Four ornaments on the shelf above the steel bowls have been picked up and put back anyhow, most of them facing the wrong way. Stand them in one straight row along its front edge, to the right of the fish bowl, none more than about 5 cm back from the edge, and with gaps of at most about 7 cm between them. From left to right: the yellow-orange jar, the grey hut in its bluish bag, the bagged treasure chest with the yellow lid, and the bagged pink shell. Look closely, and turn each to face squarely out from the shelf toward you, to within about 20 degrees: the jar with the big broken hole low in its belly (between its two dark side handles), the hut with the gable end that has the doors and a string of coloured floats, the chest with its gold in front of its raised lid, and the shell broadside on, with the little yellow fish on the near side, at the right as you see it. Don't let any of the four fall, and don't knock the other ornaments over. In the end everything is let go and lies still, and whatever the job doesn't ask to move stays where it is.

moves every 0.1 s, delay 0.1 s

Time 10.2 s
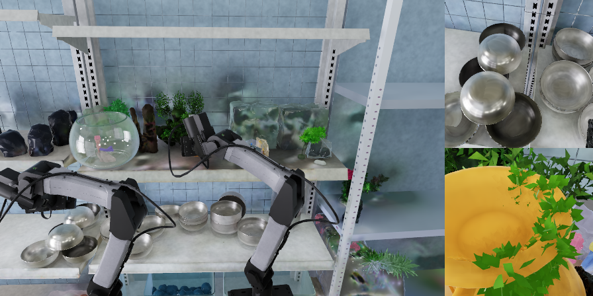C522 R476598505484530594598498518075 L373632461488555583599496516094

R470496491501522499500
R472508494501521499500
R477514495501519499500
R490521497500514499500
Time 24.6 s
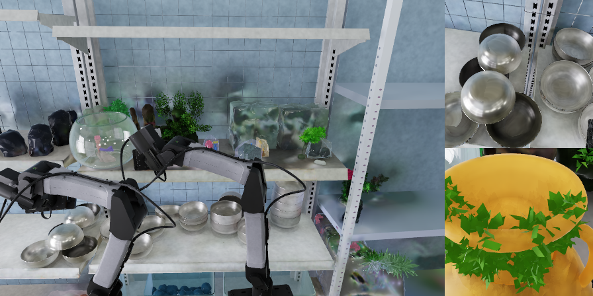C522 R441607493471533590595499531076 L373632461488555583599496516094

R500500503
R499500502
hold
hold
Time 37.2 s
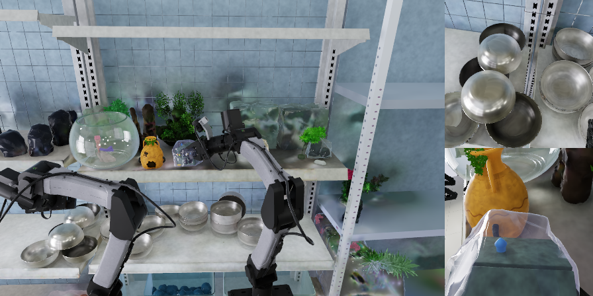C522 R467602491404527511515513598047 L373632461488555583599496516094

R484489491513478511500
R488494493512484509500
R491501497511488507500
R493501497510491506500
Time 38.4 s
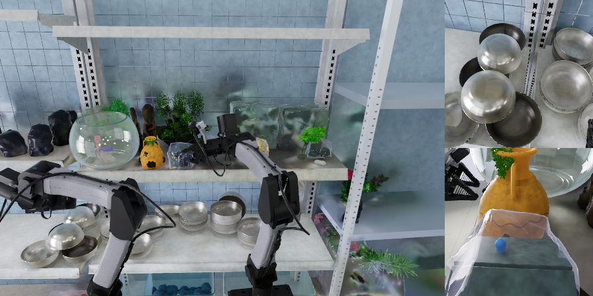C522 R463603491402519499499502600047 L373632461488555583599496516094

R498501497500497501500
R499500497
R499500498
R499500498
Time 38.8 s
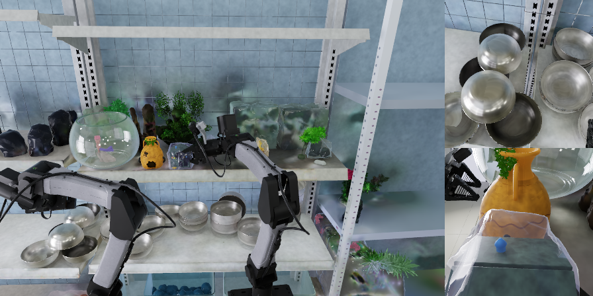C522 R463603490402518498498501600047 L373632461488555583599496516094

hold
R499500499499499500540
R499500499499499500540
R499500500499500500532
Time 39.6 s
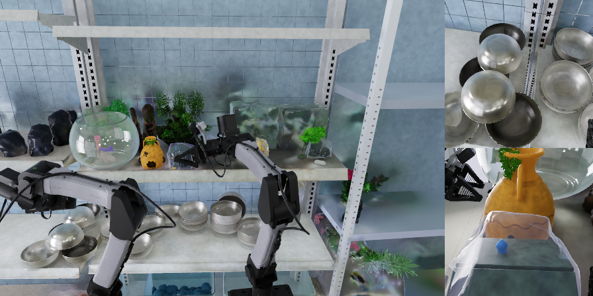C522 R463604490402518496497501600093 L373632461488555583599496516094

hold
R501494500
R502489500
R506479502500503499500
R510467504502505499500
R524465506502512498500
R537472510501519496500
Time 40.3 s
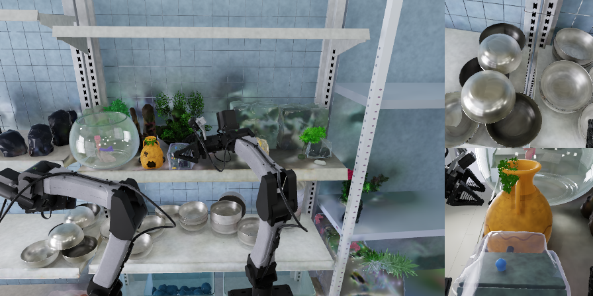C522 R464596490402518498498502600093 L373632461488555583599496516094

R548486511498526493500
R553491506497530492500
R556492500499531493495
R556492497500531493495
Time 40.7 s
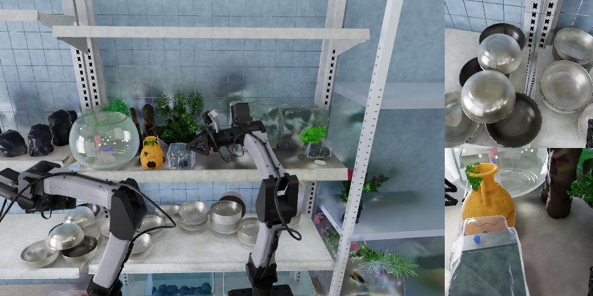C522 R479595495405524521523507597092 L373632461488555583599496516094

R555495500499531493490
R554499503497532493490
R554500506497532493490
R554499506497532493490
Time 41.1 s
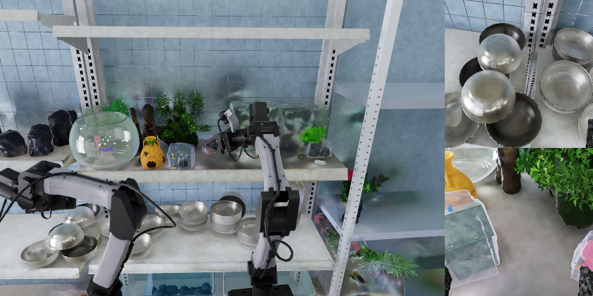C522 R495595496417531547551507586079 L373632461488555583599496516094

R555496505498532493490
R555496505498532493492
R556496504498532493500
R556497503498532493500
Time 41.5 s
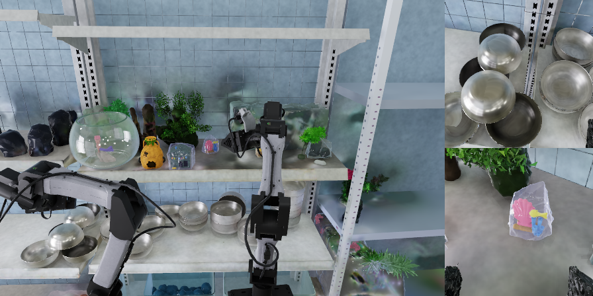C522 R511596500436537567574507566068 L373632461488555583599496516094

R557496501499532493500
R557496499499532492500
R553495497499529493500
R547493495500526493500
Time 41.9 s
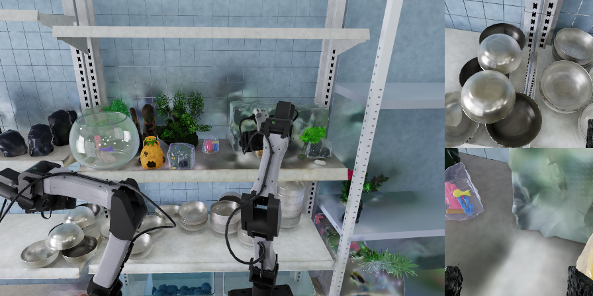C522 R528597503460543581591506542068 L373632461488555583599496516094

R536492495500520495500
R526491496501515496500
R517491496502511497500
R512492497502508498500
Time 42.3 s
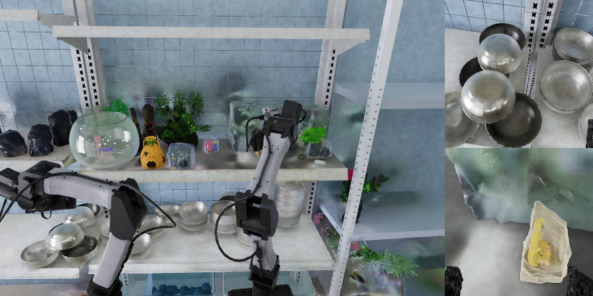C522 R535597502472545585595504530068 L373632461488555583599496516094

R510492497502507498500
R509492497502506497500
R508492497502505497500
R508492497502505497500
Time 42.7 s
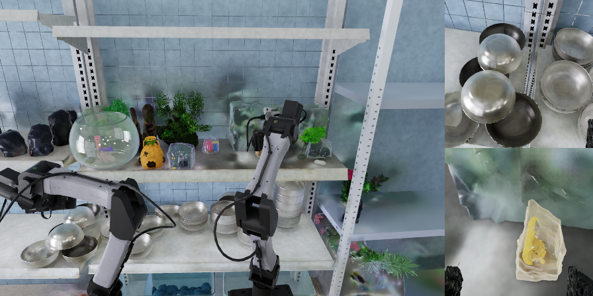C522 R536597502473545585596504528068 L373632461488555583599496516094

R506493497502505497500
R504495498501503498500
R502497499
R500497499
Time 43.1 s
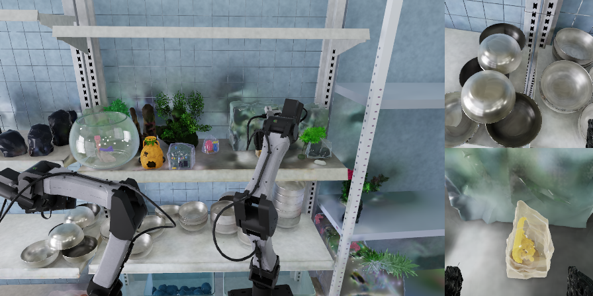C522 R538595502477545587597502524068 L373632461488555583599496516094

hold
hold
hold
R504506507501503499500
R508511514502507498500
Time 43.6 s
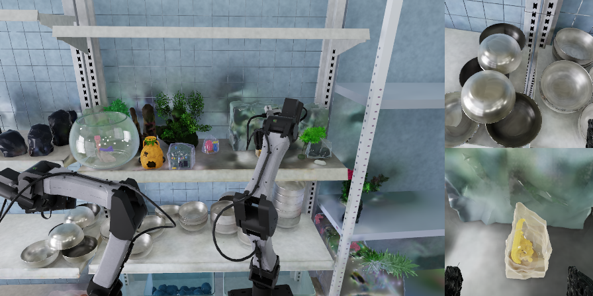C522 R538595502479545587597502523068 L373632461488555583599496516094

R508518525505509498500
R506518534509509498500
R505512537512508499500
R505505537514508499500
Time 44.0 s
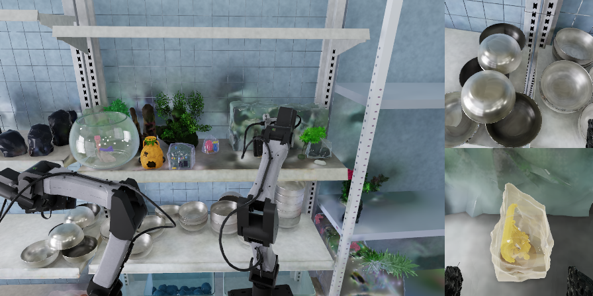C522 R538606508483546587598503518068 L373632461488555583599496516094

R504496532515506499500
R501493526515505499500
R499490519514502499500
R495490515512500500500
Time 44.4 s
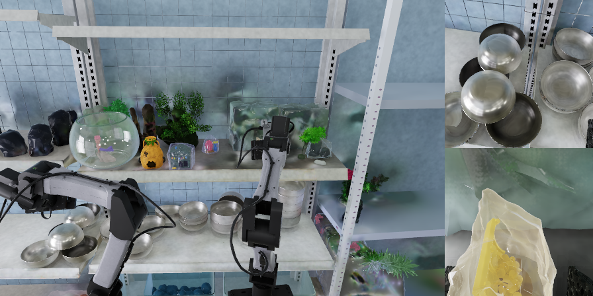C522 R538610515487540591599502514068 L373632461488555583599496516094

R496488510510500499495
R497489507508499499495
R498491505506500499490
R499493504505500499490
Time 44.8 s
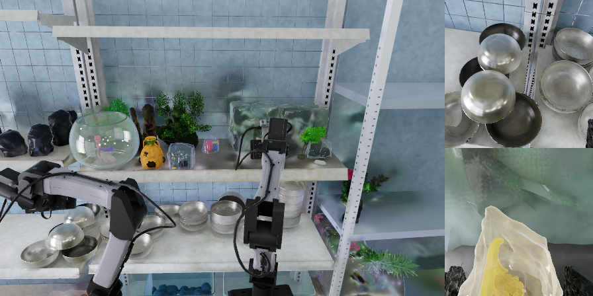C522 R538609517486536592599502514060 L373632461488555583599496516094

R499494503505500499490
R498495503505499499490
R498495503504499499490
R498496502503499499490
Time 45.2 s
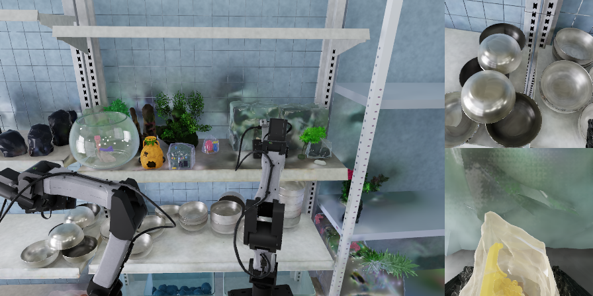C522 R538608517487533593599501514045 L373632461488555583599496516094

R499497502501499499490
R500500501500500500490
R500501500499500500490
R500501500499500500490
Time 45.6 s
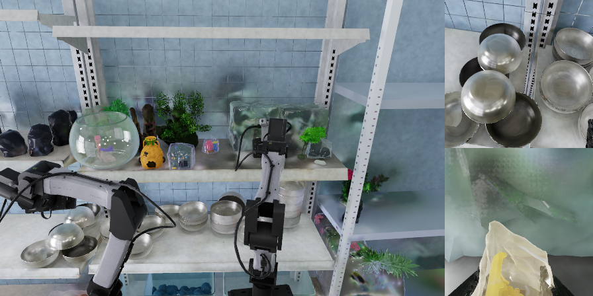C522 R537607518486532594599501514030 L373632461488555583599496516094

R500501500499500500490
R500501500499500500490
R500501500499500500490
R500501500499500500490
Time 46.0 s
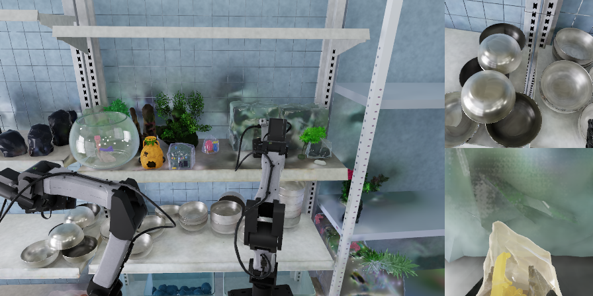C522 R537607518486532594599501514020 L373632461488555583599496516094

R500501500499500500495
R500501500499500500495
R500501500499500500495
R500501500500500500505
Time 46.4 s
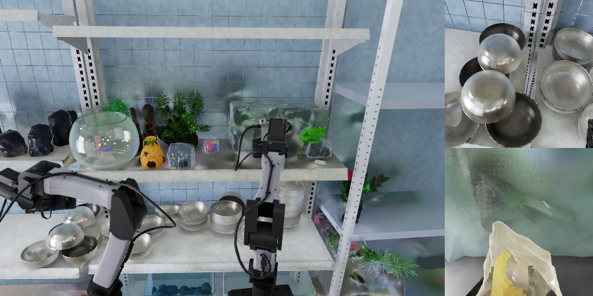C522 R537607518486532594599501514020 L373632461488555583599496516094

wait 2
R503496500499502499500
R507492501499504499500
R509484500499508498500
R509479499499511498500
R508479495499516498500
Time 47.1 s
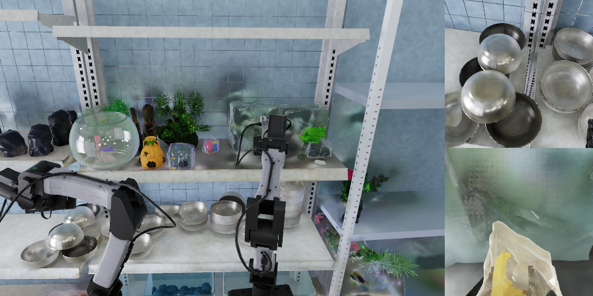C522 R539603519492533594600499509020 L373632461488555583599496516094

R509484493499520499500
R510490491498524500500
R513492491498527501500
R514492490499529501500
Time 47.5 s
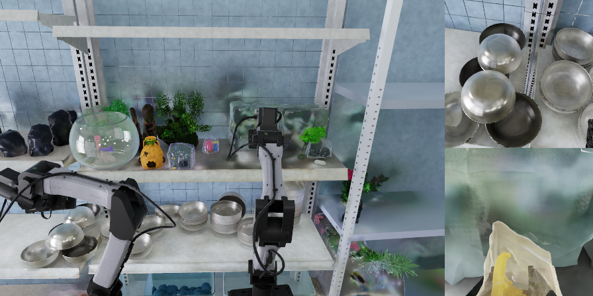C522 R536598517506534594600497495020 L373632461488555583599496516094

R515492489500530501500
R515494487500531501500
R515494486501532501500
R514496484502534500500
